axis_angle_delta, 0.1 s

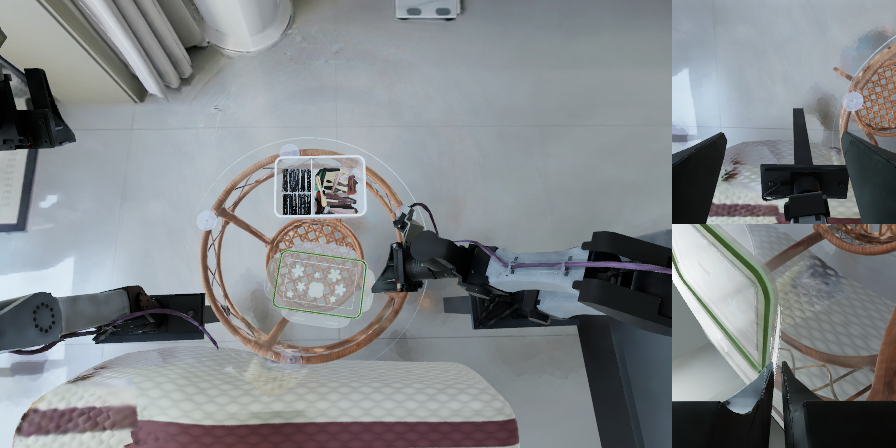R 43 -84 20, 1 75 -66, 0 -66 -75, 6. L 273 445 327, 49 2 -87, 1 -100 -2, 87. Camera 4 7 873, 21 -1 -98, -4 -100 0

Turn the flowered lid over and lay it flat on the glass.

right position: 0.1 0.3 0.3; rotation: 0.73 0.68 -0.08 0.8; gripper: 1.8
left position: -0.2 -4.2 -2.1; rotation: -0.33 0.94 -0.06 4.1; gripper: 7.7
